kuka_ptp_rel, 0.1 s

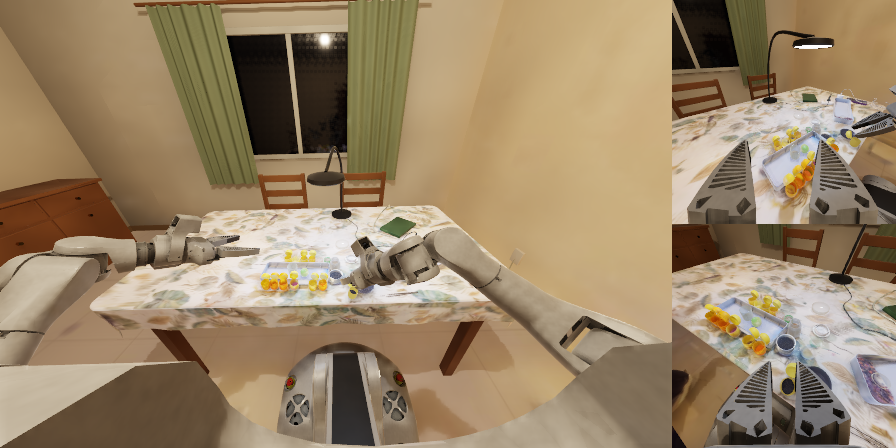R joints -64 -40 -33 -130 93 -64 -58, 253 -21 94, 58 33 -74, 51 -86 1, 43. L joints 95 43 -31 -111 -24 40 -59, 303 331 221, 70 -58 -42, -64 -77 0, 119. Base. Camera -235 24 594, 87 -1 -49, -2 -100 -2

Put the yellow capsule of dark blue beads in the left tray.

R: PTP_REL {A1 -0.49, A2 -0.43, A3 0.00, A4 -0.67, A5 -0.21, A6 0.63, A7 0.00}
R: GRIP(44.4)
